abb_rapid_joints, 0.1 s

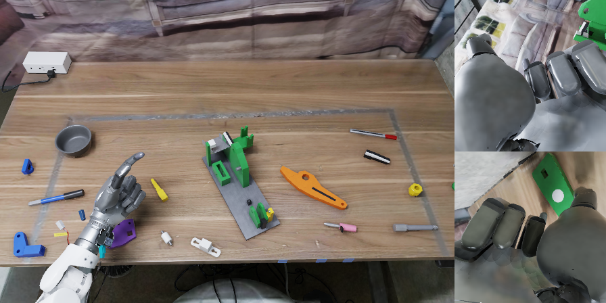R joints 37 -69 -157 -52 -29 14 -33, 508 -659 30, 15 -48 -87, -96 -29 -1, 56, tips -49 -129 237, -47 -198 238, -14 -141 137, 7 -140 130, 21 -146 122. L joints 79 16 -9 -100 -56 8 -29, 473 223 199, 25 -75 61, 79 -21 -57, 60, tips -67 136 221, -67 208 221, -25 149 131, -6 151 126, 10 156 118. Camera 37 28 877, 57 -1 -82, -3 -100 0
T_ROB_R: MoveAbsJ [37.5,-68.6,-156.5,-52.1,-29.2,14.4,-32.8], vmax, fine, tool0;
T_ROB_R: g_MoveTo 55.9;
T_ROB_R: Set_thumb [-48.7,-128.7,237.4];
T_ROB_R: Set_index [-46.8,-197.6,237.7];
T_ROB_R: Set_middle [-13.6,-141.1,136.7];
T_ROB_R: Set_ring [7.0,-139.8,130.2];
T_ROB_R: Set_little [20.8,-146.3,122.1];
T_ROB_L: MoveAbsJ [79.1,16.2,-8.8,-99.7,-56.1,7.8,-29.4], vmax, fine, tool0;
T_ROB_L: g_MoveTo 60.4;
T_ROB_L: Set_thumb [-66.9,136.1,221.3];
T_ROB_L: Set_index [-67.3,208.1,221.2];
T_ROB_L: Set_middle [-24.9,149.4,130.6];
T_ROB_L: Set_ring [-5.8,150.9,125.7];
T_ROB_L: Set_little [10.2,155.9,118.1];

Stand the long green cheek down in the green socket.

T_ROB_R: MoveAbsJ [34.5,-67.2,-155.5,-49.7,-27.4,14.6,-33.6], vmax, fine, tool0;
T_ROB_R: g_MoveTo 58.0;
T_ROB_R: Set_thumb [-48.3,-129.5,237.4];
T_ROB_R: Set_index [-46.7,-197.4,237.7];
T_ROB_L: g_MoveTo 62.7;
T_ROB_L: Set_thumb [-66.9,136.3,221.3];
T_ROB_L: Set_index [-67.1,207.6,221.2];
